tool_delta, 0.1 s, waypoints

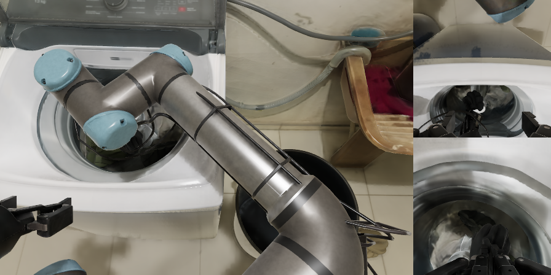R -214 705 333, 12 99 9, -56 14 -82, 7. L -277 495 101, 1 88 48, -100 -1 3, 88. Camera 1575, 0 91 41, 100 0 0

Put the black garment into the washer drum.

R477529626500499501493 L500500500500501500500
